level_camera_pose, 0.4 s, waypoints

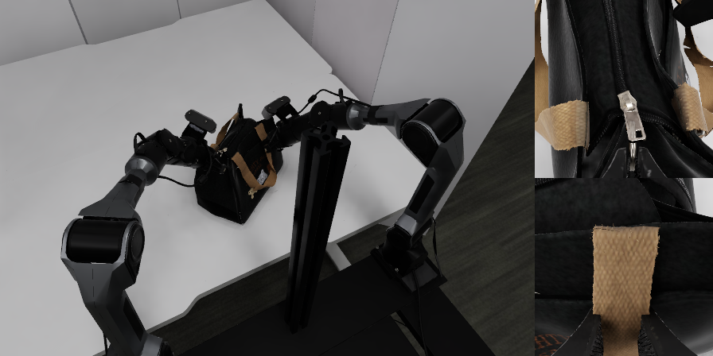R 0 784 730, -61 73 31, 61 18 77, 18. L -128 740 640, 38 75 54, 81 1 -59, 2. Camera 937, 0 79 61, 100 0 0
R500696432439573531561518577018 L468685410538575554581501441002

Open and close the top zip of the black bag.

R501696433439573532562518577000 L467686408538576554581501442000
